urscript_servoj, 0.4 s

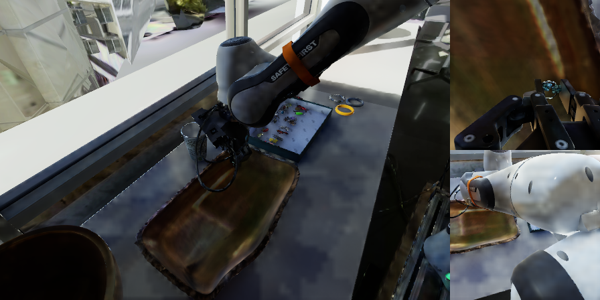R joints 32 18 -14 -119 7 138 122, 559 182 71, 0 2 -100, 94 -33 0, 25. Camera 203 568 574, 54 -53 -66, -72 -69 -4
servoj([0.5548, 0.3200, -0.2505, -2.0843, 0.1186, 2.4160, 2.1262])
rq_move(184)

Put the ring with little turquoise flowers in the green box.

servoj([0.4861, 0.2815, -0.2901, -2.0838, 0.0878, 2.3671, 1.9284])
rq_move(254)
